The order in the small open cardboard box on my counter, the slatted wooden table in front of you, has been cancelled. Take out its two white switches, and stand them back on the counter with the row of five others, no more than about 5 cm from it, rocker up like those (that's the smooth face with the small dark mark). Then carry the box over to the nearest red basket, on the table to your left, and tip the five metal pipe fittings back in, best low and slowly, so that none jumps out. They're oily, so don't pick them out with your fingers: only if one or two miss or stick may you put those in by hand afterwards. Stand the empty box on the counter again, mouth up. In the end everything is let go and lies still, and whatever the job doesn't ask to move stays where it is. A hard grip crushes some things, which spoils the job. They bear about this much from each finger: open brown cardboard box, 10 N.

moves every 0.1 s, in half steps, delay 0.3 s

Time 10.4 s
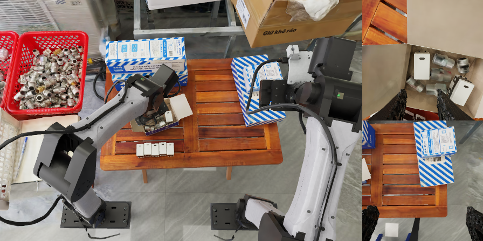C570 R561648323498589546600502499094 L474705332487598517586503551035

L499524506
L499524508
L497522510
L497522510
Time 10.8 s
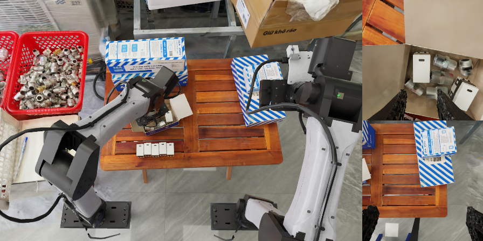C570 R561648323498589546600502499094 L474708332487598517586503551035

L497522510
L497522508
L495524507
L495524509
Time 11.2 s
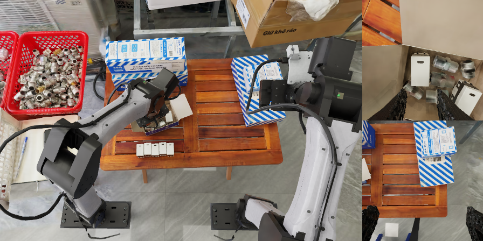C570 R561648323498589546600502499094 L474711333487598517586503551035

L495522509
L494522511
L492524511
L492522511
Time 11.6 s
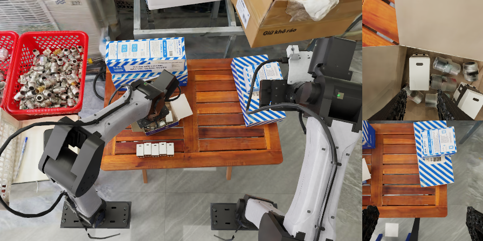C570 R561648323498589546600502499094 L475713333487598517586503550035

L490524511
L490524511
L488522510
L490518511
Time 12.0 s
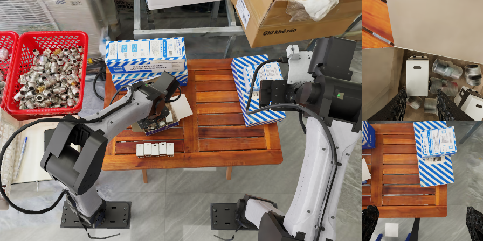C570 R561648323498589546600502499094 L475715333487598517586503551035

L491512509
L491508507
L491508507
L491508507500502500495
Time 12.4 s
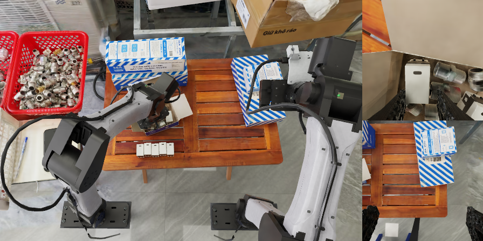C570 R561648323498589546600502499094 L474717334487598517586503551035

L491508507500502500495
L493506505500502500491
L496504501500502500491
L500502500500502500491
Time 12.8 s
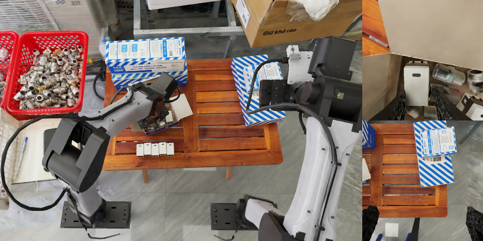C570 R561648323498589546600502499094 L474717334487598517586502551030

L500500500500502500491
L500500500500500500495
L502500500500500500495
L500500500500500500495
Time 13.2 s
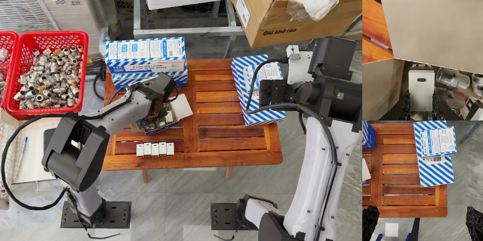C570 R561648323498589546600502499094 L473718334487598517587503550022

L500500500500500500506
hold
hold
L502474500
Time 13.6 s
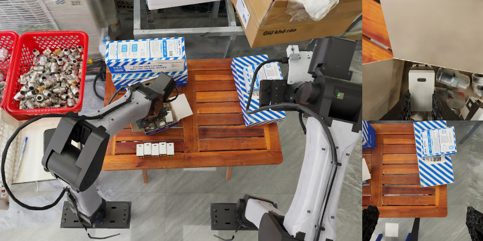C570 R561648323498589546600502499094 L473718334487598517587503550022

L504448503
L496404499500504498500
L489364494502508498500
L469342477502514498500
L453334459500520498500
L439348436498526500500
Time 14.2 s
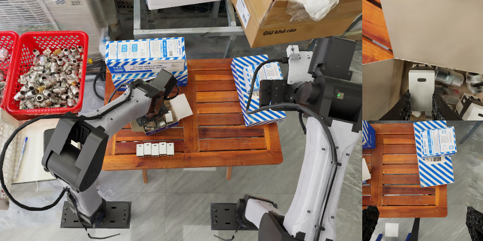C570 R561648323498589546600502499094 L473712335487598517587503548022

L431364421494530501500
L437396408492534501500
L447420403492534499500
L457440405492534497500
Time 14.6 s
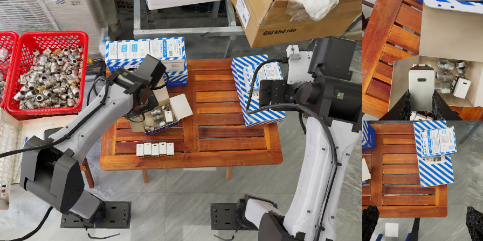C570 R561648323498589546600502499094 L465690332488597522591502541022

L468486400490534497500
L478522402490534497500
L489542407490534497500
L504552434495530493500
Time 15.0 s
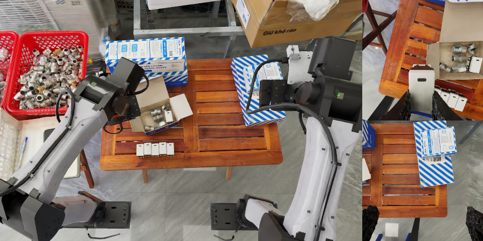C570 R561648323498589546600502499094 L456681319491597523597503525022

L515556456501526490500
L524564471506524489500
L531566482508520487500
L533566493510516485500
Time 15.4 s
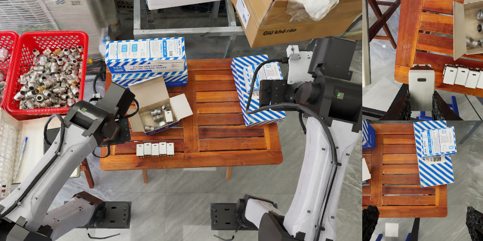C570 R561648323498589546600502499094 L451691307489598517599508515022

L534560501513512484500
L535536507513510484500
L534526513513508484500
L534520517513508484500
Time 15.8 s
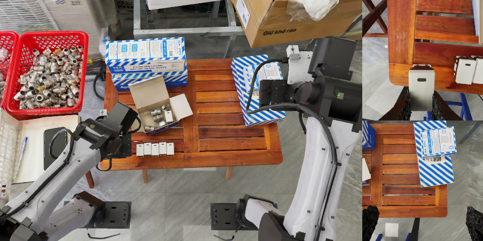C570 R561648323498589546600502499094 L451707302490598515599509508022

L529526510508506485500
L527524506506506487500
L527518506506506489500
L527514506506504489500
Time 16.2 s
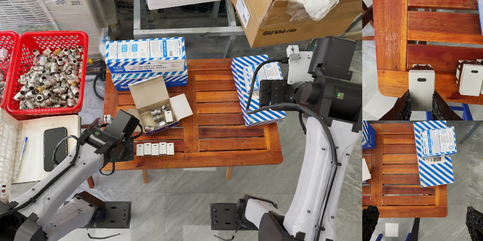C570 R561648323498589546600502499094 L452712303492598519600507507022

L526512504504504488500
L524512503503504490500
L524510503503504490500
L522510501501504490500
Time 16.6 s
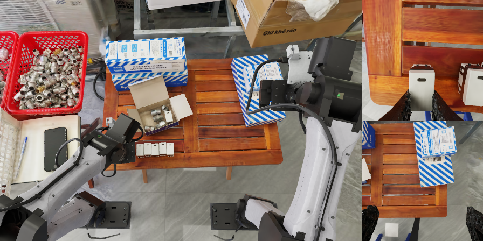C570 R561648323498589546600502499094 L453716303493598520600506506022

L522504501503504490500
L522500501501504490500
L520498501501504490500
L520498499501504492500
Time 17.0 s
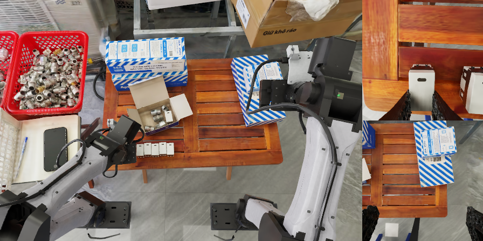C570 R561648323498589546600502499094 L453718303493598520600506506022

L519498497499504492500
L519498497499504492500
L517498496499504492500
L514498498501502494500
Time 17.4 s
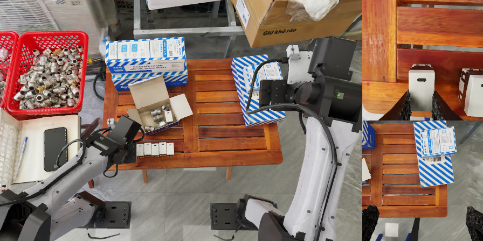C570 R561648323498589546600502499094 L453718304494598521600505506022

L510496497
L506498499
hold
hold
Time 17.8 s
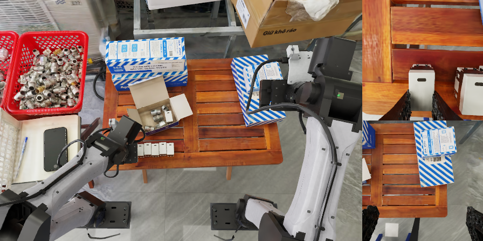C570 R561648323498589546600502499094 L455718303496598521600503504022

hold
hold
hold
hold
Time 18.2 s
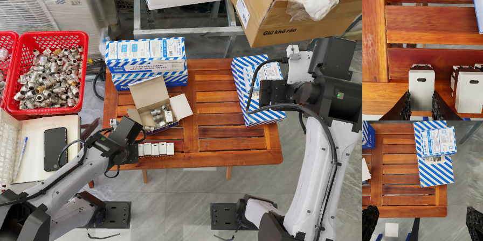C570 R561648323498589546600502499094 L456718303497598521600502503022

hold
hold
L498498502500498500514
L498498502500500502512
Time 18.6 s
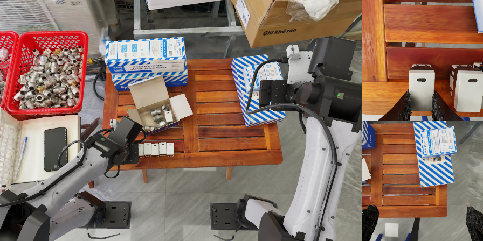C570 R561648323498589546600502499094 L456718303498598521600502504022

L498498500500500502507
hold
hold
hold
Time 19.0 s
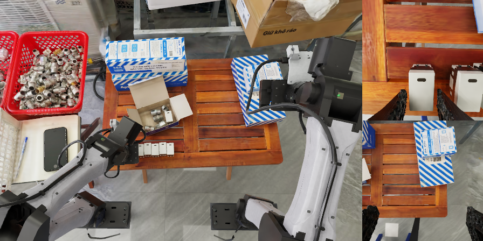C570 R561648323498589546600502499094 L456718303498598521600501504034

L500472502
L501446504
L514406516500498500500
L523382522498496500500
L542388530490494503500
L552406532481494503500
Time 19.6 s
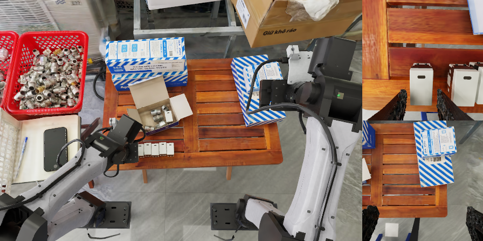C570 R561648323498589546600502499094 L457712305499597522600500505034

L558450531477494507500
L556476528477492507500
L557490527479492505500
L562502533481492503500
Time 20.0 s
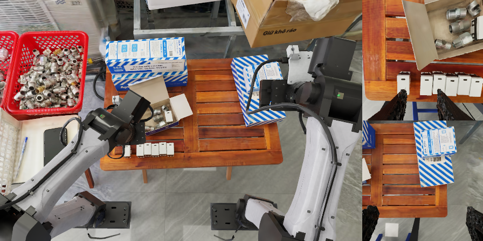C570 R561648323498589546600502499094 L466694315500597523600499507034

L565510538484492500500
L567518540484494500500
L562526535484494500500
L556530530484494500500
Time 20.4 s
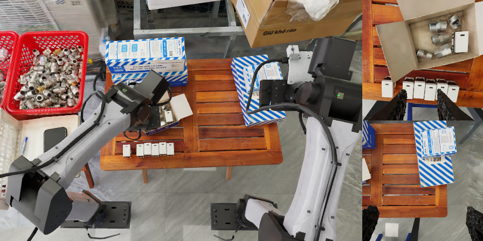C570 R561648323498589546600502499094 L477693324497599516599501512034

L545530521486494500500
L538528514486496500500
L533524509488498500500
L526520502488500500500
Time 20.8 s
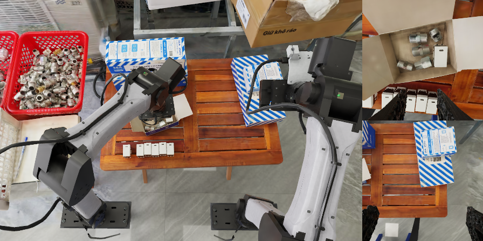C570 R561648323498589546600502499094 L485696331497599512599501515034

L520522499490500503500
L517524496490500503500
L517528496490500503500
L517528496490500503500
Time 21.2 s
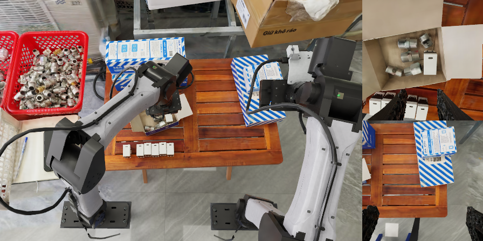C570 R561648323498589546600502499094 L488698333498599510599500517034

L518528499490502501500
L518526501492502501500
L516520498494502499500
L516516498
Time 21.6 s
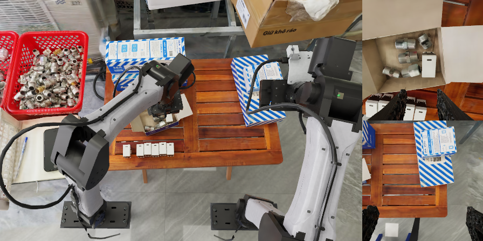C570 R561648323498589546600502499094 L488701334497600508598502518034

L516514498
L516514498
L516514498
L516514498
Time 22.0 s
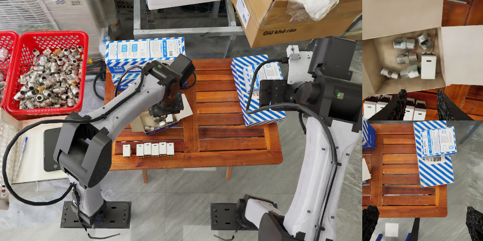C570 R561648323498589546600502499094 L489701333496600507598502518034

L514512500
L510506503
L505500505
L503498505
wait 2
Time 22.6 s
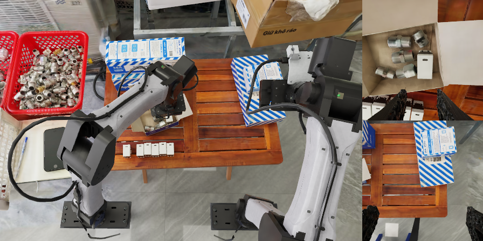C570 R561648323498589546600502499094 L491703333497600506599502517034

hold
L498506500
L498512502
L496514501
L494520499
L492526497
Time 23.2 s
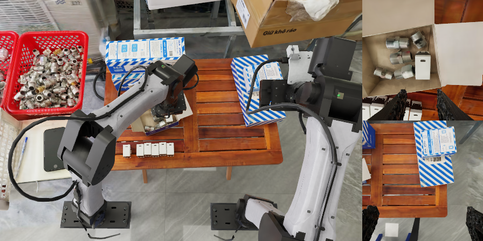C570 R561648323498589546600502499094 L491703334498600507599501517034

L489528494
L487532492495498505500
L485532492495498505500
L485532492495498503500
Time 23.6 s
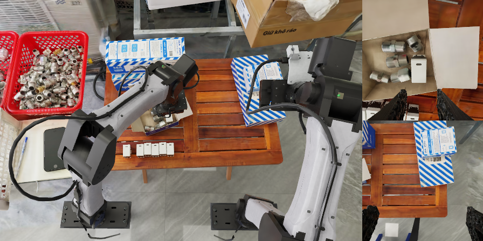C570 R561648323498589546600502499094 L492704335499600508599500517034

L485532492495498503500
L485532494
L487530494
L485532492495498503500
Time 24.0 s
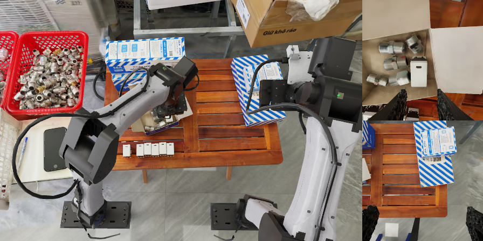C570 R561648323498589546600502499094 L492707335499600507599500517034

L485532492
L485530492
L485532492
L485532494
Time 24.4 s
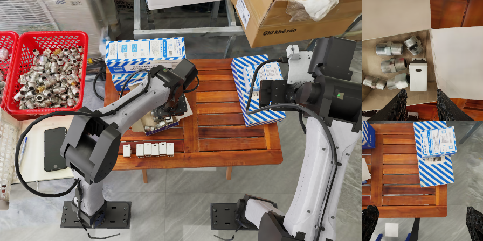C570 R561648323498589546600502499094 L492709335499600507599500517034

L485530492495500503500
L487532492
L485532492
L485532492495500503500
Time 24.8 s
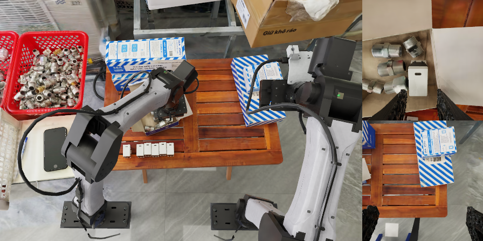C570 R561648323498589546600502499094 L492712335499600507599500517034

L485532492495500503500
L481538489493500505500
L500500500500500500500
hold
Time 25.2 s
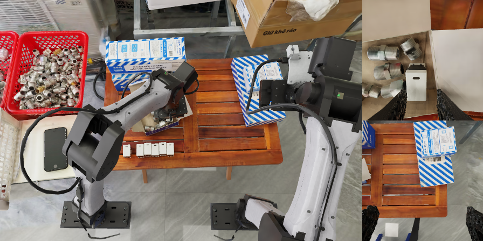C570 R561648323498589546600502499094 L492713335499600508599500517034

hold
L495502503
L494498501
L492492501498498502500
L488492496
L484492496495498503500
L483496491495498505500
L480498487493498505500
L476498484493498505500
L478498485493498505500
L478500487493498505500
L478498487493498505500
L478498487493498505500
L478498487493498505500
L480498487495498505500
L485498490
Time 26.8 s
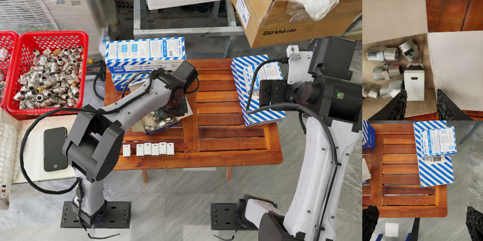C570 R561649323498589546600502499094 L492712335499600508599500517034

L491498493
L495498495
L496498497
L498496498
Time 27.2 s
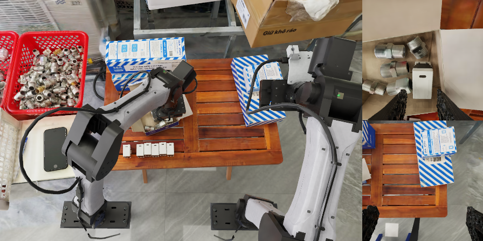C570 R561649323498589546600502499094 L490712334497600505598502518034

L498496500
L500494502
L502492502
L501492504
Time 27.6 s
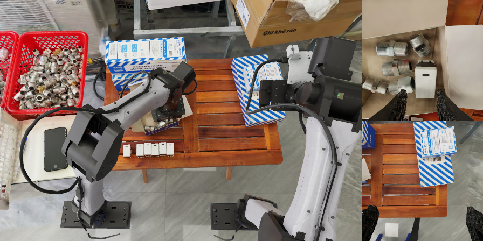C570 R561649323498589546600502499094 L490713334496600504598503518034

L501494504
L502498502
hold
hold
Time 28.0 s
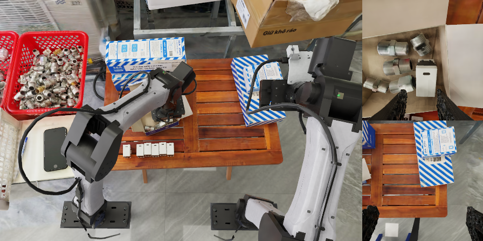C570 R561649323498589546600502499094 L490712334497600505598502518034

L501504504
L501508504
L499514504
L499520504
L501524506
L504526511
L506526515
L504530513
L502530512
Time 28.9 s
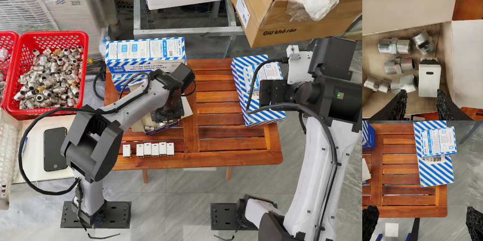C570 R561649323498589546600502499094 L489713333496600504598503518034

L503532510
L503528510
L503526510
L501526510500500500495
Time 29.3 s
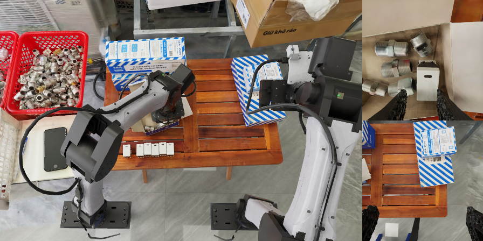C570 R561649323498589546600502499094 L490714333497600505598502518034

L501526510500500502495
L501526508500500502491
L501524508500500502491
L499524506500500502491
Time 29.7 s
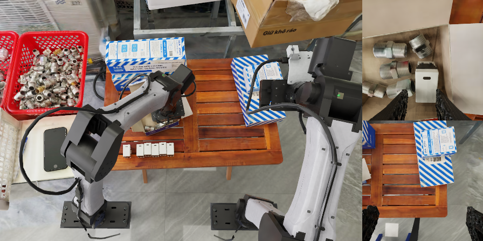C570 R561649323498589546600502499094 L490715334498600506598501518028

L497522504498500502491
L496522501497500504491
L494522497495500503492
L496522497495502503494
